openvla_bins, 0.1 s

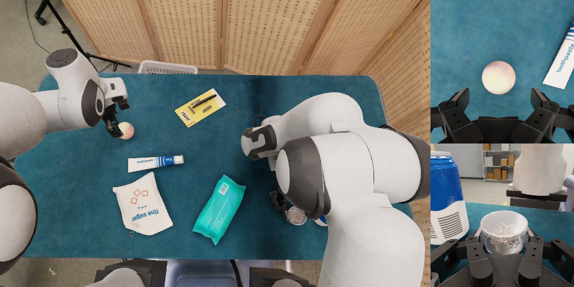R 266 236 820, 21 97 -10, -97 21 -9, 52. L -337 -69 844, 0 37 93, 36 87 -34, 83. Camera 866, 0 -36 -93

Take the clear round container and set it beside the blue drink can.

128 129 130 128 128 128 215 129 129 134 128 128 128 249
